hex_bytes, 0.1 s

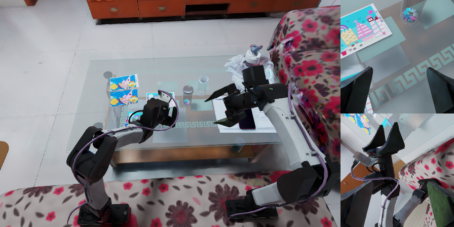R 161 625 431, -50 79 35, 38 57 -73, 87. L -19 800 536, 45 43 78, 88 -6 -48, 87. Camera 879, -1 83 56, 100 1 0

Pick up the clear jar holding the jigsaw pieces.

7DA7F582881B7E384E0007D083B88A7DE84A81F000
